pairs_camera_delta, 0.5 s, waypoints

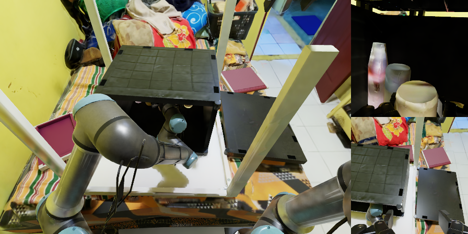R 229 -232 382, 0 20 98, 100 -2 1, 73. L -88 -130 1037, -33 -54 78, 93 -34 15, 60. Camera 907, 1 -62 -79

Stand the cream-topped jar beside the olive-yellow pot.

R: position x=+0 y=+0 z=+0 rotation rx=-0.1 ry=+0.1 rz=+0.0 | L: position x=+7 y=-63 z=+70 rotation rx=-4.5 ry=-5.7 rz=+2.7 grip=-40
